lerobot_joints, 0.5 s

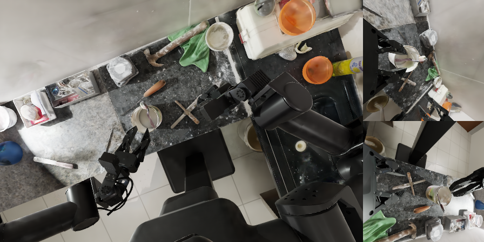R joints 11 -56 17 -135 13 29 74, 240 -154 161, -10 48 -87, 98 20 0, 43. L joints 103 112 30 -139 61 -19 46, 239 104 161, 58 -48 -66, -49 -85 18, 43. Camera 286 -99 880, -9 6 -99, -34 -94 -3
{"right_j1.pos": 11.0, "right_j2.pos": -55.7, "right_j3.pos": 16.8, "right_j4.pos": -135.1, "right_j5.pos": 13.2, "right_j6.pos": 28.6, "right_j7.pos": 74.2, "right_grip.pos": 42, "left_j1.pos": 102.9, "left_j2.pos": 111.7, "left_j3.pos": 30.0, "left_j4.pos": -138.8, "left_j5.pos": 60.6, "left_j6.pos": -18.9, "left_j7.pos": 46.0, "left_grip.pos": 42}

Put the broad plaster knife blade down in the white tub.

{"right_j1.pos": 11.0, "right_j2.pos": -55.7, "right_j3.pos": 16.8, "right_j4.pos": -135.1, "right_j5.pos": 13.2, "right_j6.pos": 28.6, "right_j7.pos": 74.2, "right_grip.pos": 43, "left_j1.pos": 96.4, "left_j2.pos": 112.1, "left_j3.pos": 23.0, "left_j4.pos": -137.3, "left_j5.pos": 58.4, "left_j6.pos": -19.8, "left_j7.pos": 42.1, "left_grip.pos": 42}
